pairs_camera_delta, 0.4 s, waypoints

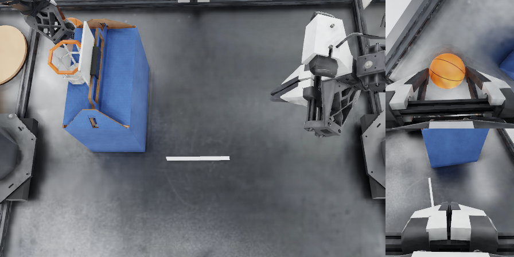R 142 -56 582, -65 11 75, 18 -94 29, 0. L -304 -248 866, 29 7 96, 64 73 -24, 64. Camera 781, -2 -30 -95

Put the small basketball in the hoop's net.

R: position x=+0 y=+0 z=+0 rotation rx=+0.0 ry=+0.0 rz=+0.1 | L: position x=+0 y=+0 z=+0 rotation rx=+0.0 ry=+0.0 rz=+0.1 grip=-11
